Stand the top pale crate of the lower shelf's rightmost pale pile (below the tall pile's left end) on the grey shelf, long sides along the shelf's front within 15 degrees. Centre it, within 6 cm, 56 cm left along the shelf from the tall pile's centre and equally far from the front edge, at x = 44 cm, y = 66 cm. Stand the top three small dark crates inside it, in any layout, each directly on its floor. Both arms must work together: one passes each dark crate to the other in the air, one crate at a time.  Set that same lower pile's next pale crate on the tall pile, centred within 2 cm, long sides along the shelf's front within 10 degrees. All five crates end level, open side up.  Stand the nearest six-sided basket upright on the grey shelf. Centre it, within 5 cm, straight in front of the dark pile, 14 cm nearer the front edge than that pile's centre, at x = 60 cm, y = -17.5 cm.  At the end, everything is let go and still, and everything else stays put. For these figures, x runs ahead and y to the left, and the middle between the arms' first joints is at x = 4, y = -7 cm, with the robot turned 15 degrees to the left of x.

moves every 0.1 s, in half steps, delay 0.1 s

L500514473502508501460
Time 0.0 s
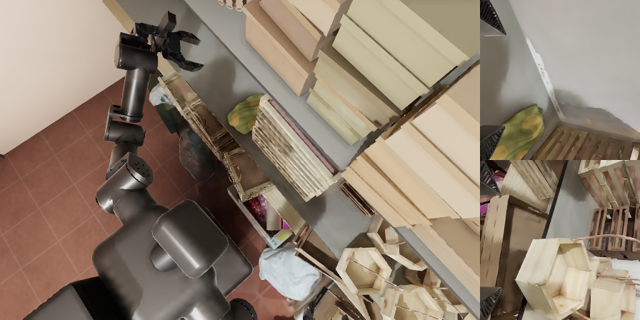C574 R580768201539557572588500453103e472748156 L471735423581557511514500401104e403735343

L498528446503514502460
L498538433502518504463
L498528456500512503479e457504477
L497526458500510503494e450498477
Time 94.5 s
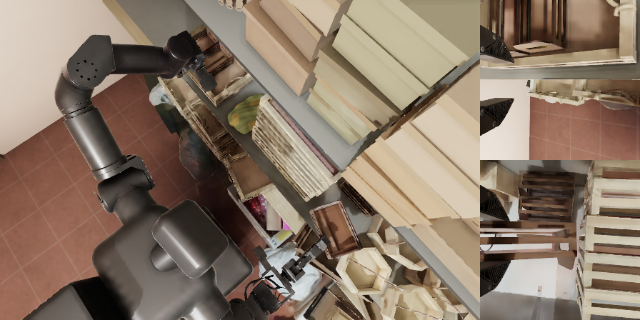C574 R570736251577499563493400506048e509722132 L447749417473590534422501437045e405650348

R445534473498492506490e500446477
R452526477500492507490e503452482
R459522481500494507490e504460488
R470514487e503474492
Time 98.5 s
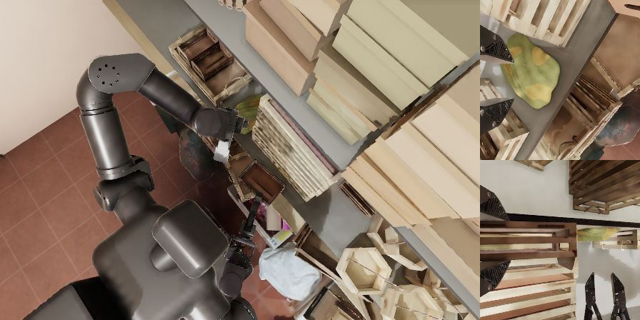C574 R522774296535502594501400502048e498750153 L502753358517588545407499536045e426643345

L517528315492564504500e550498490
L501516386495538504500e532500494
L498508453499516502500e515500496
L500504487
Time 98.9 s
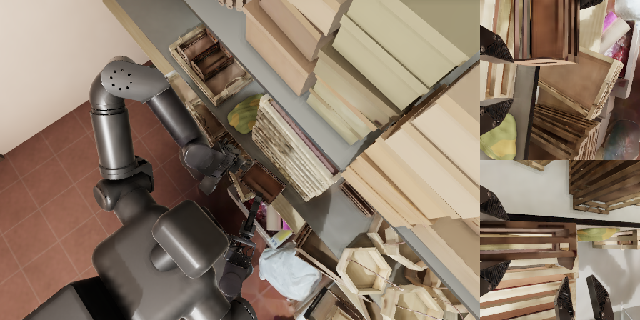C574 R522774296535502594501400502048e498750153 L506758327530590533426500567045e434642344

hold
hold
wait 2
L516506482500498500491
L528510469500498500491
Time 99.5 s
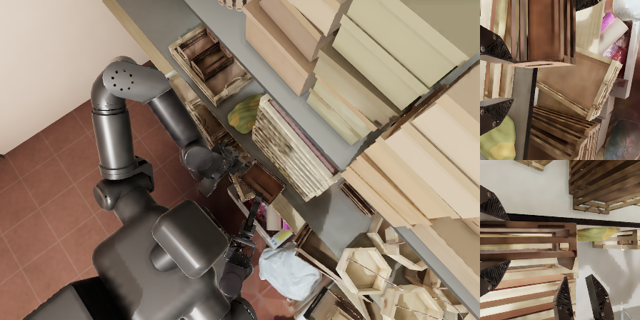C574 R522774296535502594501400502048e498750153 L507758326530590533426500568045e436643343

L527512468499500502493
L512520484
L504526495
L498526499
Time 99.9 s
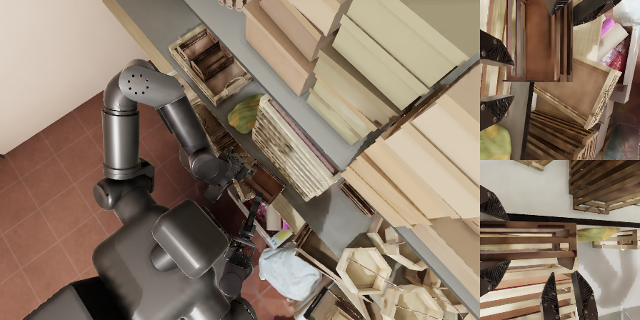C574 R522774296535502594501400502048e498750153 L511761321530590532426500567038e444645342

L497522500
L499518502
L499516502
L499514502
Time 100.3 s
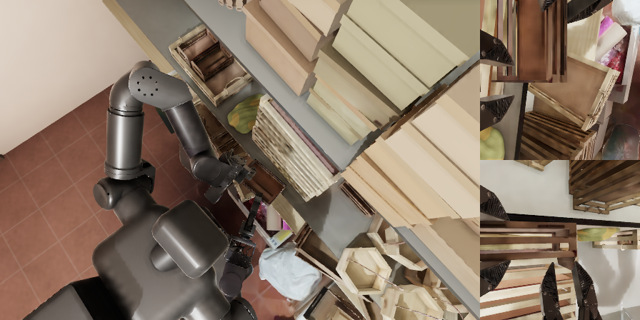C574 R522774296535502594501400502048e498750153 L511765321529590532426500567038e447647343

L499514502
L499514502
L500510503
L500506503
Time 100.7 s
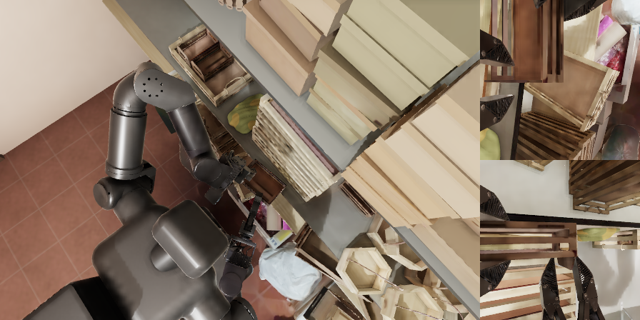C574 R522774296535502594501400502048e498750153 L511767321529590532426500567038e449648343

hold
hold
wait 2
L502500501500500500463
L500500500500500500463
